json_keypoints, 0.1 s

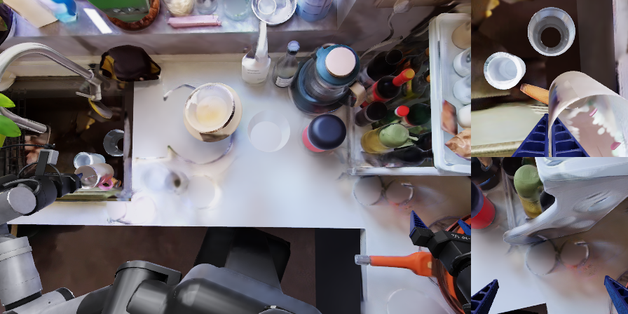R 341 -326 512, 56 10 -82, 17 -99 0, 103. L 92 631 277, 33 7 -94, 28 -96 2, 5. Camera 285 108 1149, 4 7 -100, 35 -94 -5
{"right": {"points": [273.2, -337.8, 610.5, 330.0, -265.7, 511.6, 351.1, -386.9, 511.9]}, "left": {"points": [53.0, 622.7, 390.2, 95.7, 619.5, 277.4, 88.6, 643.5, 276.8]}}

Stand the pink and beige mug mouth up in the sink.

{"right": {"points": [273.2, -337.7, 610.5, 330.0, -265.4, 511.7, 351.1, -386.9, 511.9]}, "left": {"points": [55.2, 629.2, 358.1, 95.1, 629.7, 244.5, 88.4, 648.6, 244.0]}}
